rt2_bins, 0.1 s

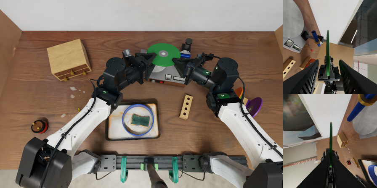R 384 -92 270, 64 75 -17, -26 0 -97, 5. L 386 -7 271, 64 -75 -17, 26 0 97, 49. Camera 64 35 786, 34 0 -94, 0 -100 0

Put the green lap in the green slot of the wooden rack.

0 128 128 128 128 128 128 255 126 130 129 128 127 129 119
